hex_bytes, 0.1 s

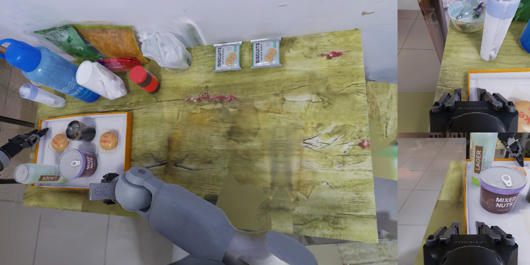R -539 689 -36, -80 60 -1, -1 0 100, 30. L -837 697 181, 0 77 64, 100 -1 0, 31. Camera 719, -27 94 18, 96 28 0

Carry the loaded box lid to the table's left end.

8397F37DB7FE80C826AF781F8117C48007F87FCAED
